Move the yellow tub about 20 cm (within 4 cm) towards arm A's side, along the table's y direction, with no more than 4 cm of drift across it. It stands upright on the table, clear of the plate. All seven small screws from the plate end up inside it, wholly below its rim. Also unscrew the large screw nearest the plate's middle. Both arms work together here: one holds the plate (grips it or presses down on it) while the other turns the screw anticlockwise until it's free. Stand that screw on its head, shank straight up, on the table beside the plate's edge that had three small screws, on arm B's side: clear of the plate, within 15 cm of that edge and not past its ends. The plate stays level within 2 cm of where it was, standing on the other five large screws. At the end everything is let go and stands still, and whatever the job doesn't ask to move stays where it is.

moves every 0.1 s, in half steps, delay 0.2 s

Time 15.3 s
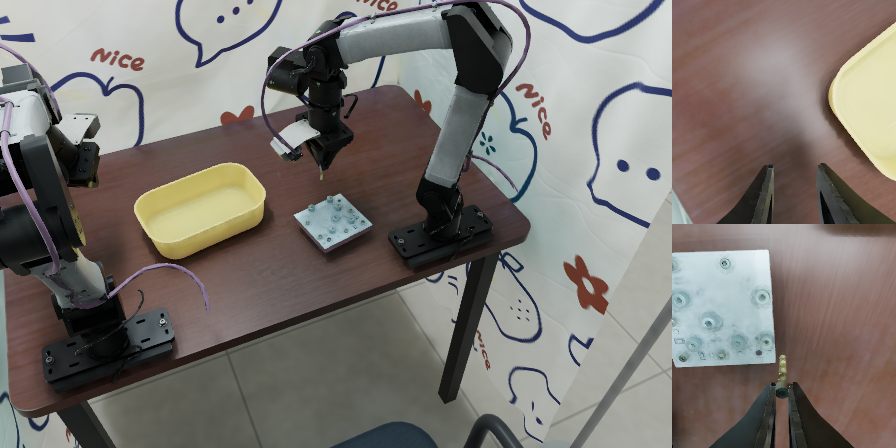C545 R482678461500600498449502586006 L388669440503591541600500493023

R364490494501548498500
R359486497502550501500
R374512496502546501500
R393538498501544498500
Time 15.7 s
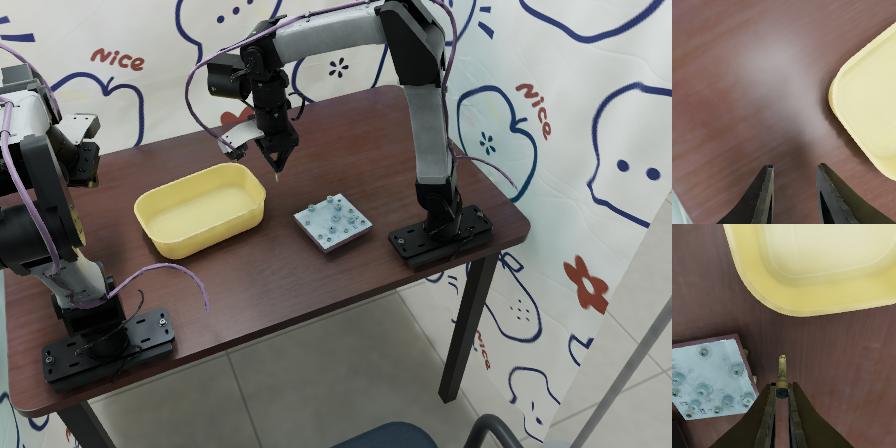C545 R458679460501600498467503594006 L388669440503591541600500493023

R439572497500532496500
R466592499501522498500
R483580500501514503500
R485568500502508505500
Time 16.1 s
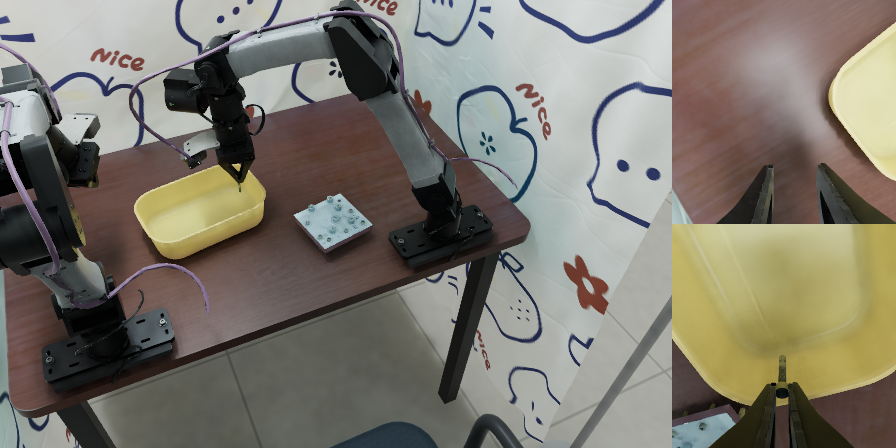C545 R449689460504600496479504598006 L388669440503591541600500493023

R478540502503506508500
R478520502503504508500
R482506501503504508500
R487504501502504505500
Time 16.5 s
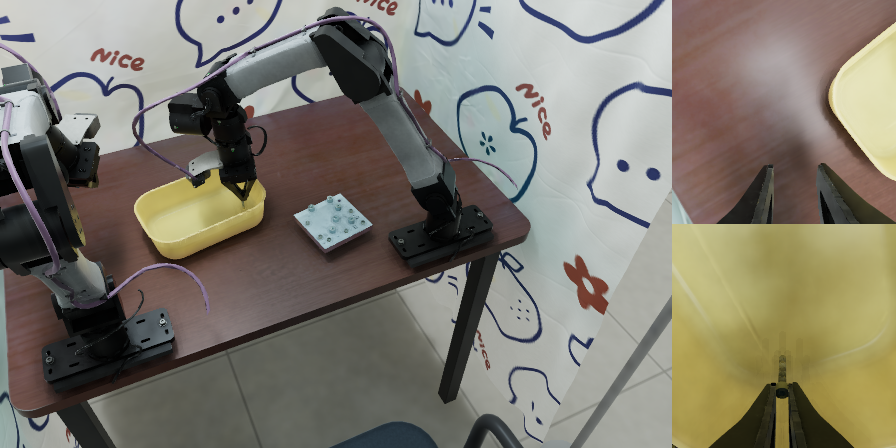C545 R448697460503600496481504598006 L388669440503591541600500493023

R492502499
R494502500
R496502498
R496502498
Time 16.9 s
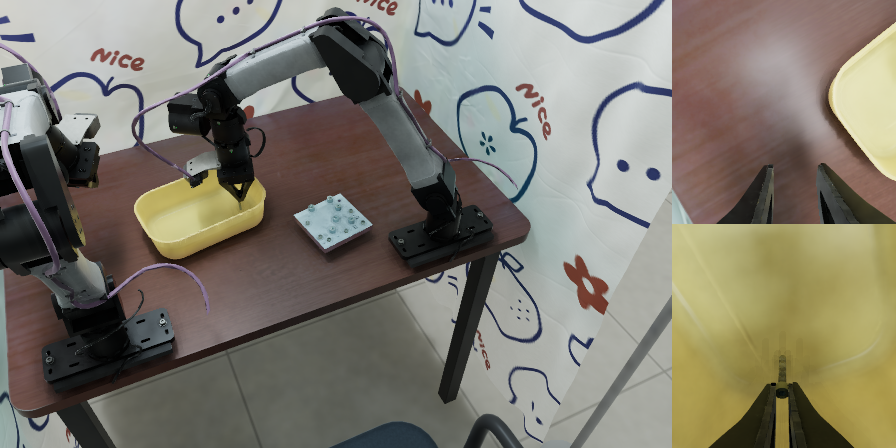C545 R447698460501600497482503598006 L388669440503591541600500493023

hold
hold
hold
hold
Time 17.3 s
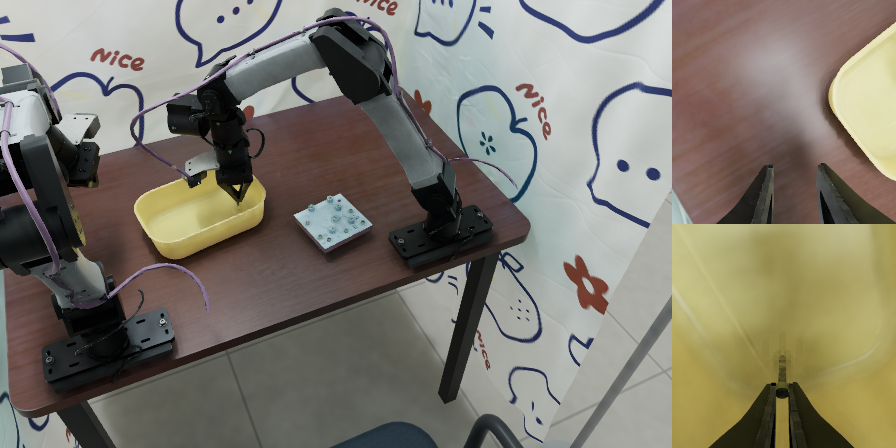C545 R447698460501600497483503598006 L388669440503591541600500493023

R501500503501500498514
R501500503501500498510
R501500503501500498506
hold
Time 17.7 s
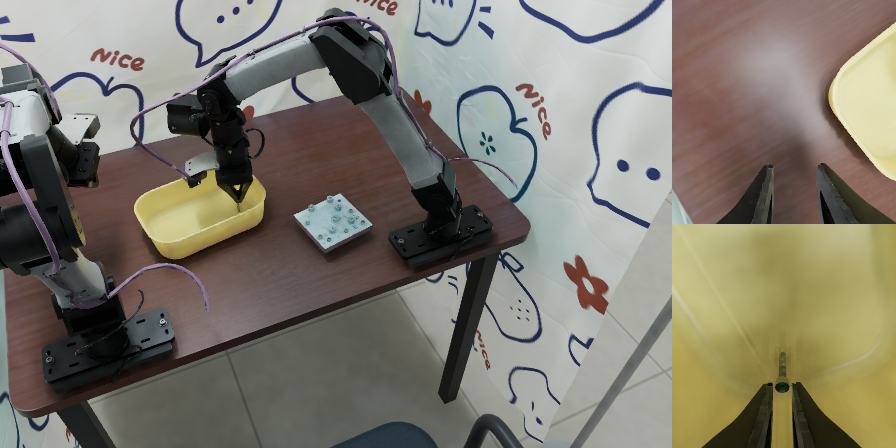C545 R447698460501600497483503598018 L388669440503591541600500493023

hold
R499496502
R499496502
R502464501
R504434500
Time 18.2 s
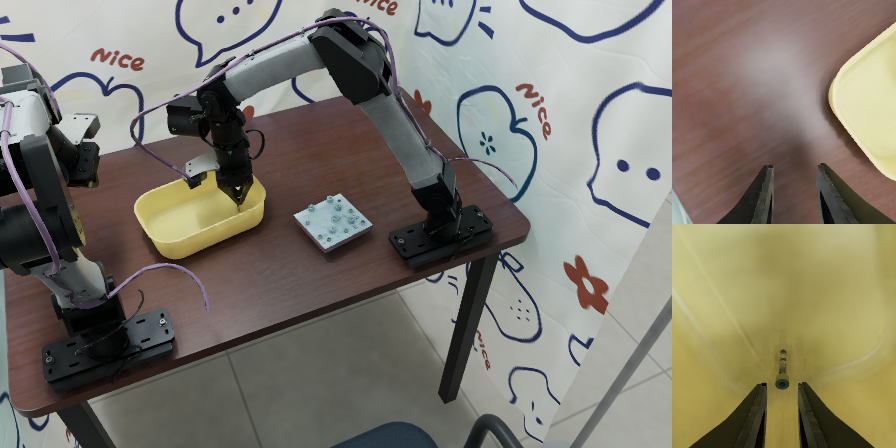C545 R447698460502600497483504598017 L388669440503591541600500493023

R543412496502504501500
R584404489502510501500
R632422483500518500500
R653442480501522503500
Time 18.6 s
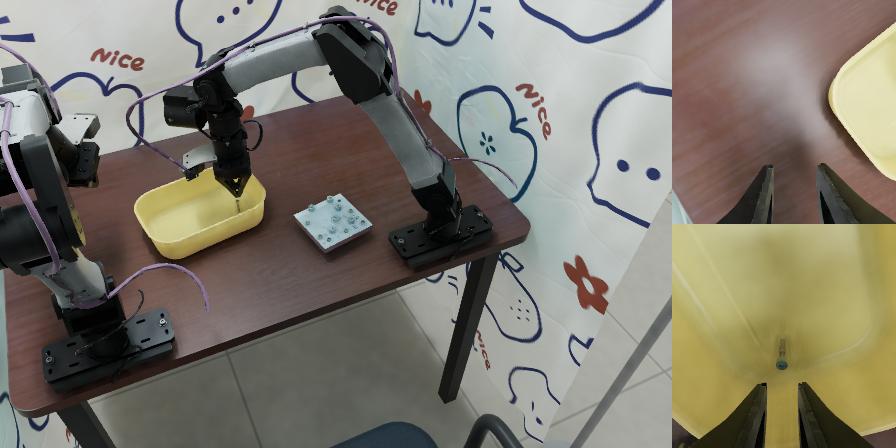C545 R450691459503600497484504599017 L388669440503591541600500493023

R659472480501526503500
R652488482501526503500
R642492486501528507500
R636492489503528510500
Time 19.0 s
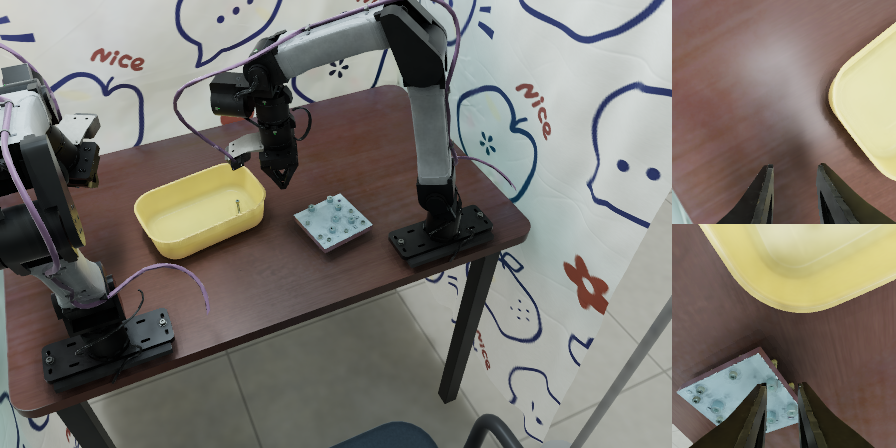C545 R477684455505600496494504600017 L388669440503591541600500493023

R623514490503526510500
R610540491501524507500
R571558494500516504500
R530562499502510505500
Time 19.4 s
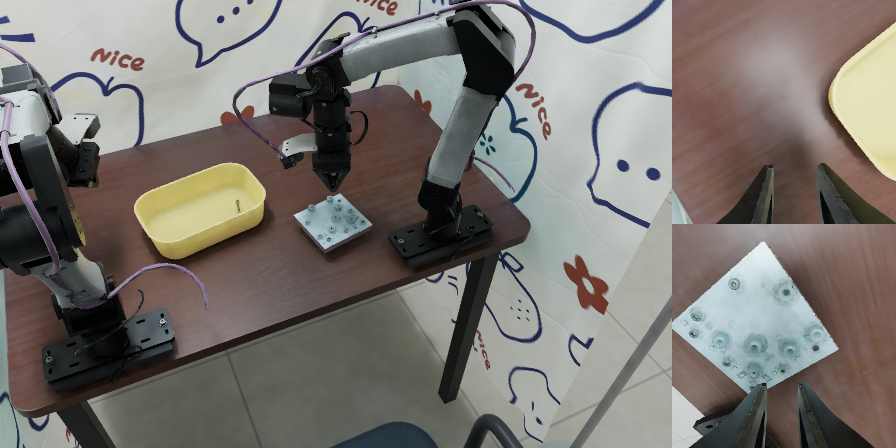C545 R500685452503600497506503600017 L388669440503591541600500493023

R497538503503506510500
R486518507504504512500
R486506507503502510500
R491506505501502507500
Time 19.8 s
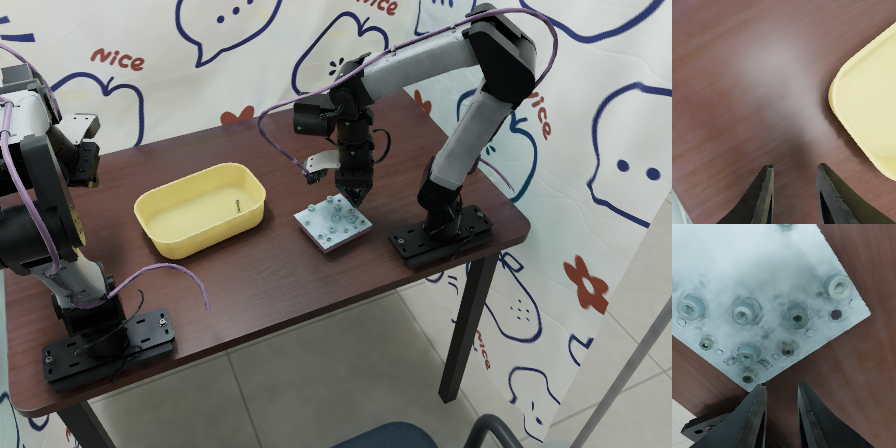C545 R504692452503600496509503599017 L388669440503591541600500493023

R497504503502502505500
R498504504
R501504503
hold
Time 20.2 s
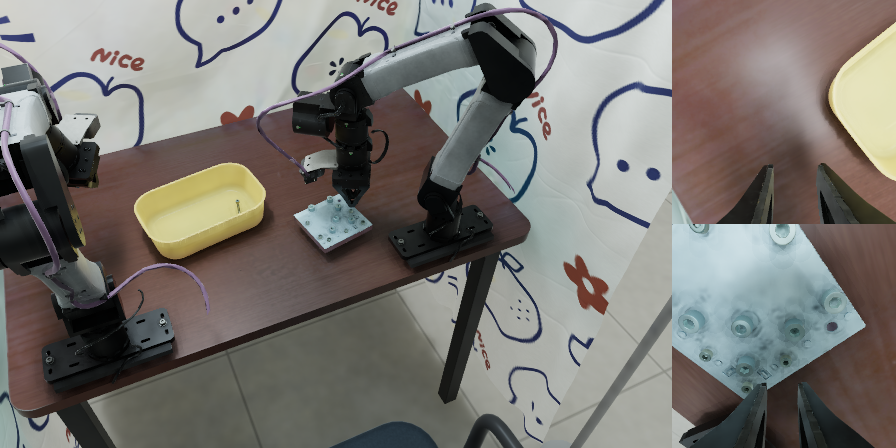C545 R504693452502600497510503599017 L388669440503591541600500493023

hold
hold
hold
hold
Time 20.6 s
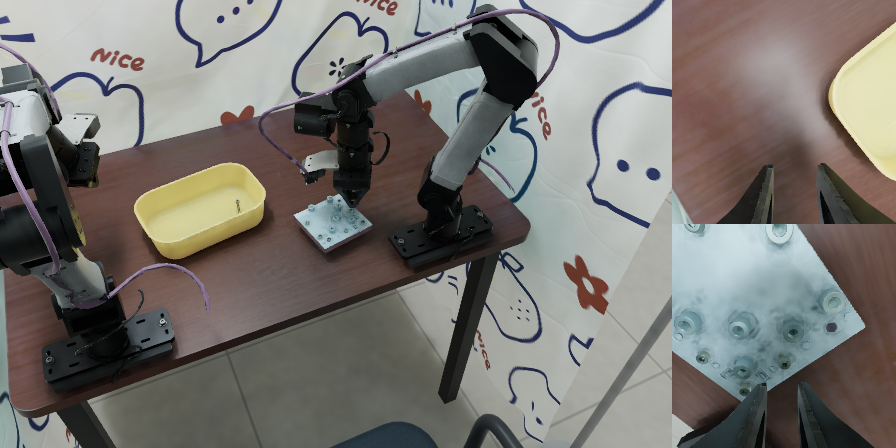C545 R503693452500600497510503599017 L388669440503591541600500493023

hold
R500510500
R500518500
R499522502500498500500
R497520503
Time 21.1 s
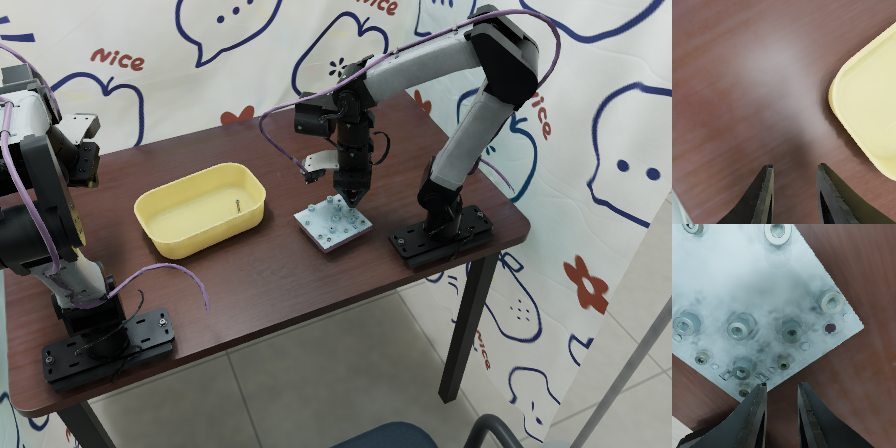C545 R504694452500600498510502599017 L388669440503591541600500493023

R495520502
R496522500
R497524501
R496520500
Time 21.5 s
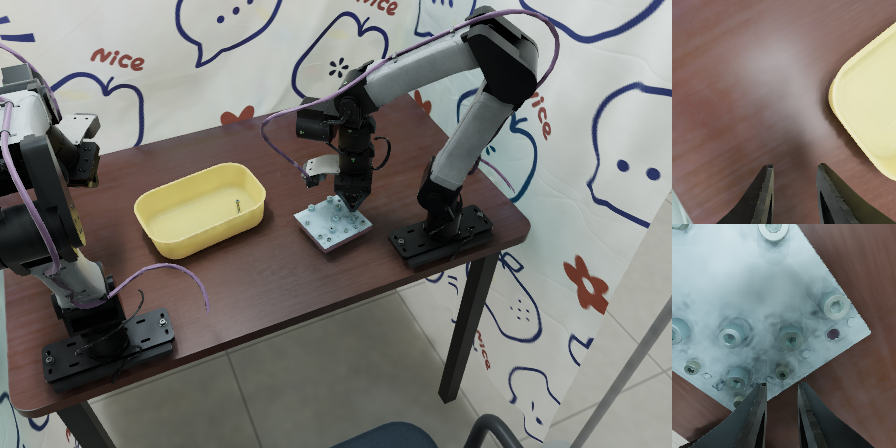C545 R504697452500600498511502599017 L388669440503591541600500493023

R496512500
R496508500
R498506499
R501506498
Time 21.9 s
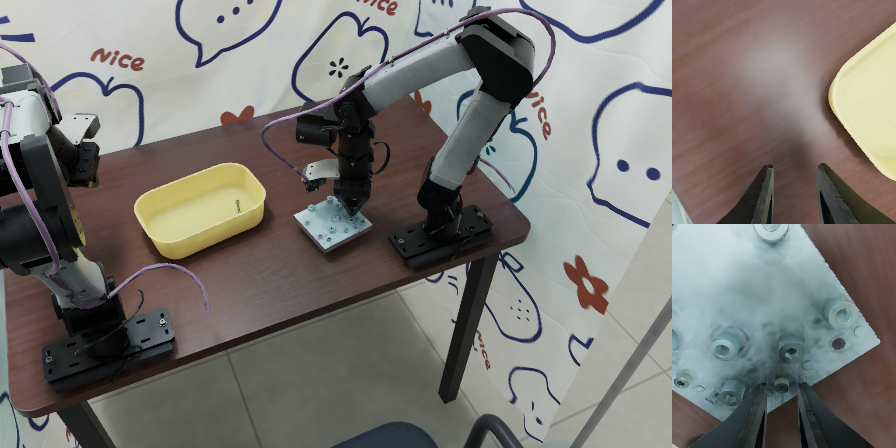C545 R503698453499600498511502599017 L388669440503591541600500493023

R501504498
R501504498
hold
hold
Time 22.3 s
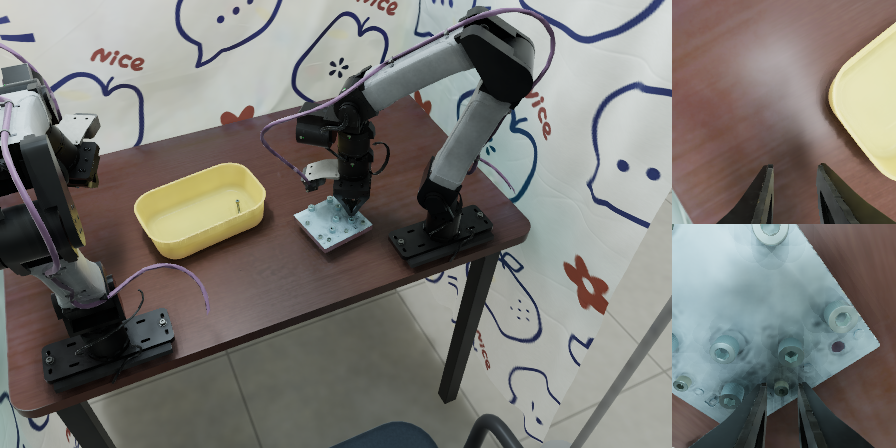C545 R504699453500600498511502599017 L388669440503591541600500493024

hold
hold
hold
R500500500498498499489
R500500500498498499489
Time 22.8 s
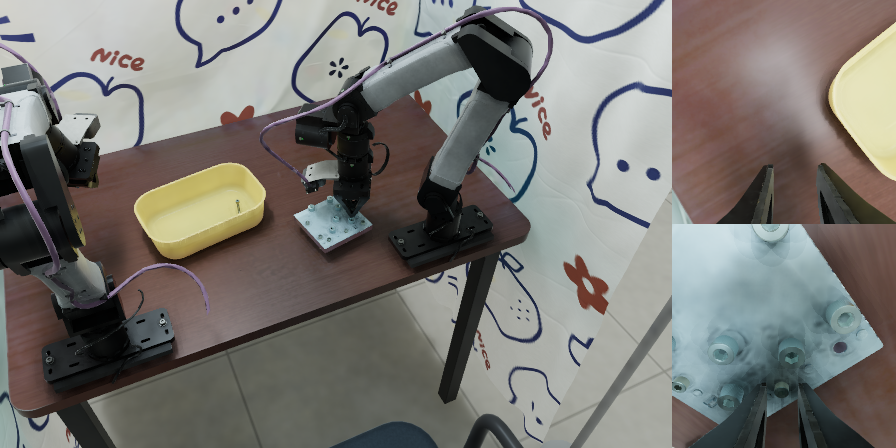C545 R504699452500600498511502599017 L388669440503591541600500493024

hold
hold
hold
hold
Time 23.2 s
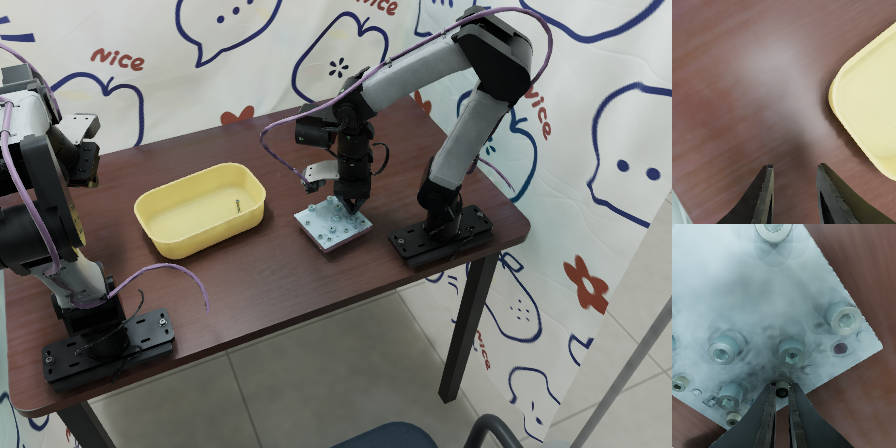C545 R504699453501600498509502600007 L388669440503591541600500493024

R500482500500502500506
R500464500
R500434500
R500410500
R474390500
R448380500
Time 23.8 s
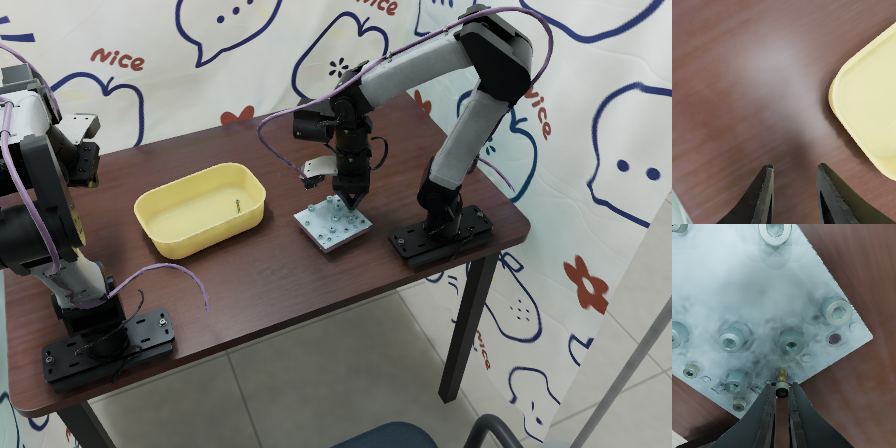C545 R502690453501600498509502600007 L388669440503591541600500493024

R409414500
R389456496497502492500
R374490496497504490500
R363498498498506495500
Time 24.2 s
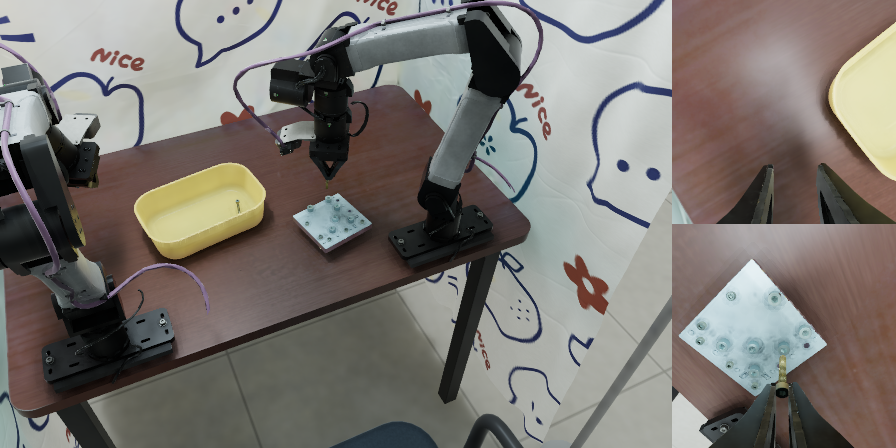C545 R485678454500600498507502600007 L388669440503591541600500493024

R354492499500506500500
R352488498499506502500
R367508498500506500500
R383530496499506497500
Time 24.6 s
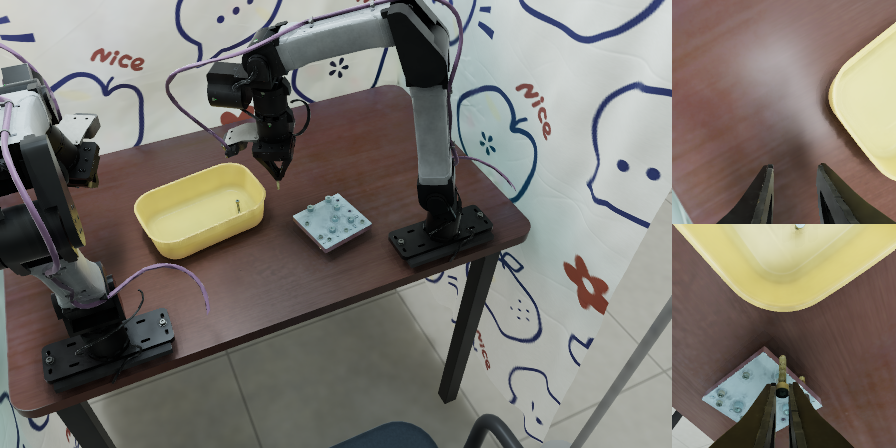C545 R458679456500600498507502600007 L388669440503591541600500493024

R431568494498506495500
R466592493500506496500
R492588493
R492574493
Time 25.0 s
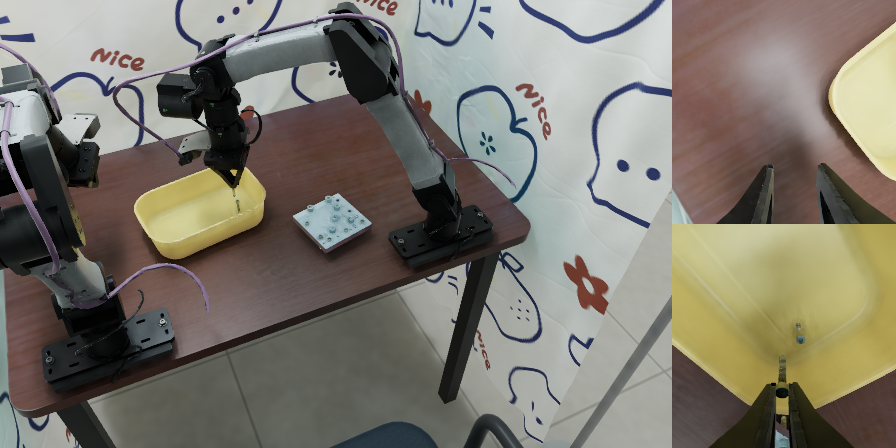C545 R447691456503600497508502600007 L388669440503591541600500493024

R485544494500504506500
R484522496500504506500
R487508495500504506500
R494504493
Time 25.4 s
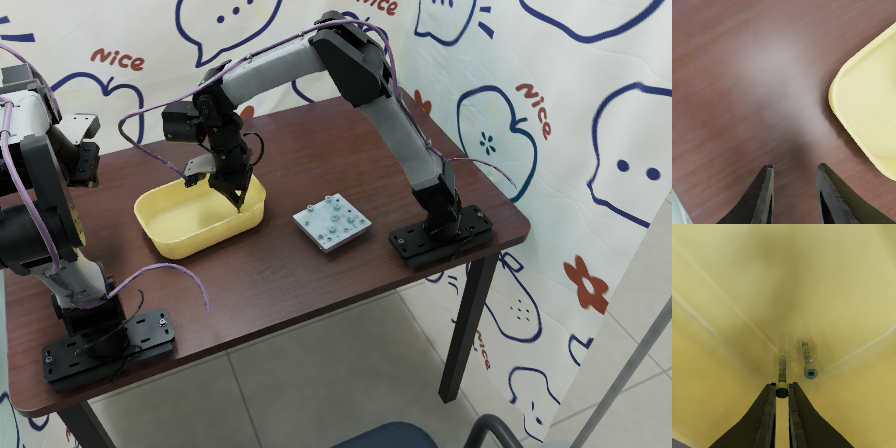C545 R447697456502600498508502600007 L388669440503591541600500493024

R499504493
R500504494
R500502494
R500502494
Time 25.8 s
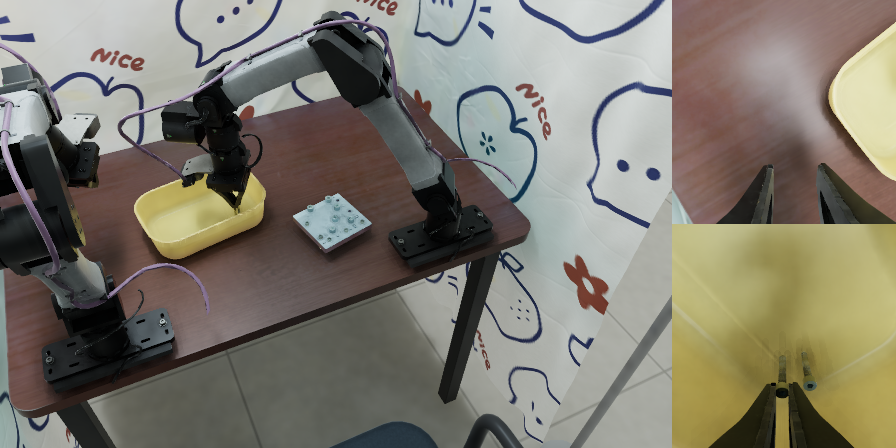C545 R446698456501600498509502600007 L387669440503591541600500493024

R500500494
hold
hold
hold
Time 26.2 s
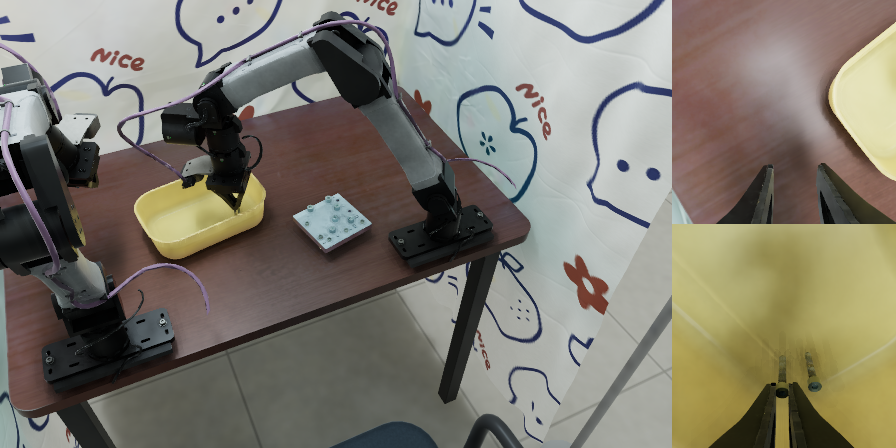C545 R446698455501600498510502599007 L387669440503591541600500493024

hold
R502500501500500500514
R502500501501500498510
R502500501501500498506
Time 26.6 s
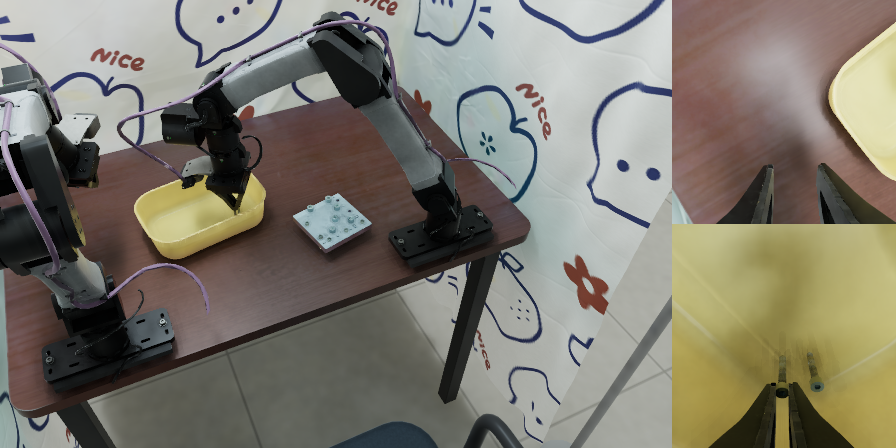C545 R446698455501600497510503599014 L387669440503591541600500493024

hold
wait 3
R502470501
R502440501
R534416496500496500500
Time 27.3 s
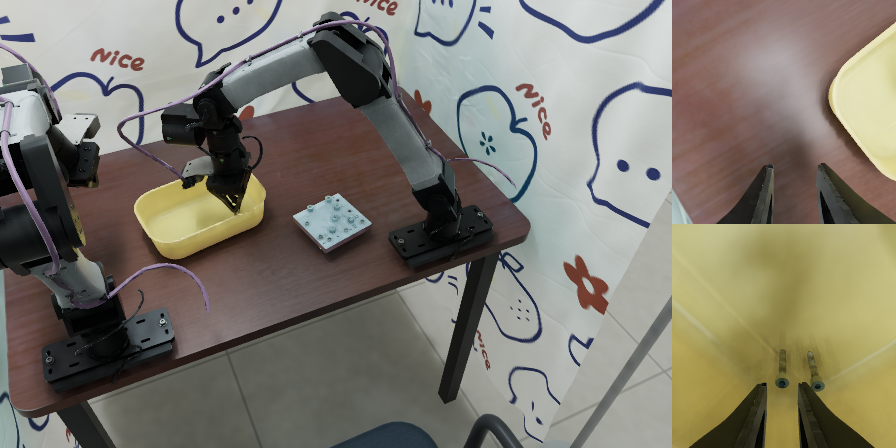C545 R446698455502600497510503599017 L387669440503591541600500493024

R568402491501494503500
R617420483500490500500
R640440479501488503500
R645468477501484503500
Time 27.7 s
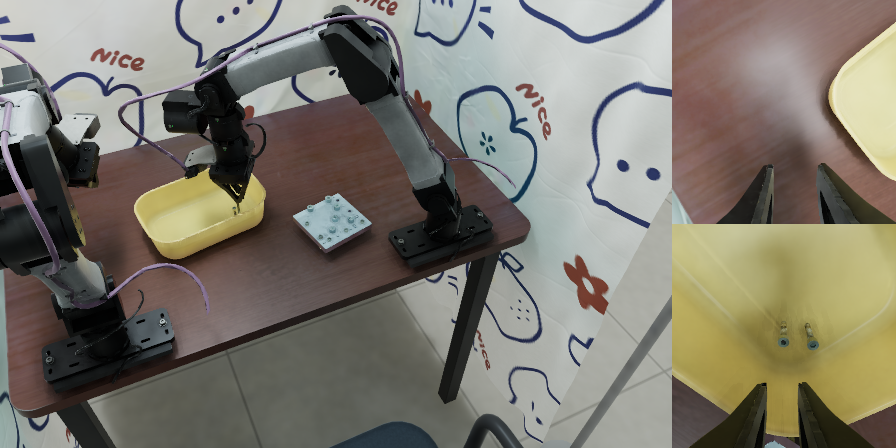C545 R454688454502600497510503600017 L387669440503591541600500493024

R641486477501484503500
R629490481501482507500
R624488481503482510500
R624490481502482512500
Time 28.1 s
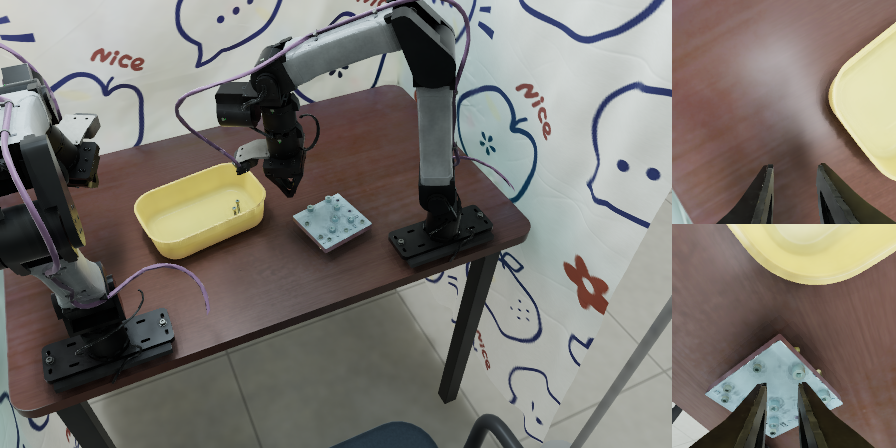C545 R483684449505600497504503600017 L387669440503591541600500493024

R627492480501482509500
R614520484500484504500
R603546486502484501500
R567560490501488498500
